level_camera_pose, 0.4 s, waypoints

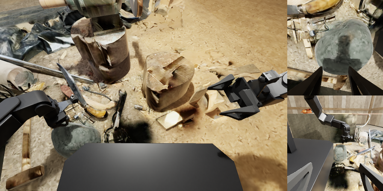R 226 341 183, -99 1 -16, -16 0 99, 85. L -359 556 191, -4 100 -3, 66 0 -75, 47. Base. Camera 759, 0 87 50, 100 -1 0
R557585296401501484484500599085 L410639298496600497566500425047 B500500500

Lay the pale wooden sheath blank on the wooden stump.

L410639298496600496566500425047 B495497477
